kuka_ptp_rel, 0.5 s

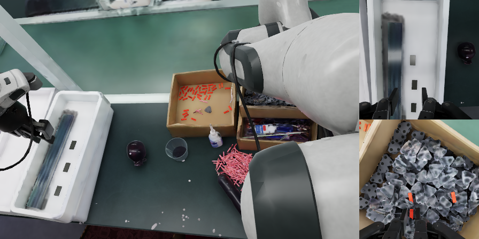R joints 4 28 4 -106 -3 135 -20, 637 -215 113, 1 0 -100, 48 -88 0, 17. L joints 37 -14 -28 -144 -9 131 18, 435 376 220, 0 0 -100, -5 -100 0, 40. Camera 153 -195 866, 45 28 -85, 13 -96 -25

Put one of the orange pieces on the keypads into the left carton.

R: PTP_REL {A1 0.00, A2 0.00, A3 0.00, A4 0.02, A5 -0.01, A6 -0.26, A7 0.00}
R: GRIP(0.0)
L: PTP_REL {A1 -0.06, A2 -0.40, A3 0.06, A4 -0.24, A5 -0.12, A6 -0.03, A7 0.15}
L: GRIP(39.8)
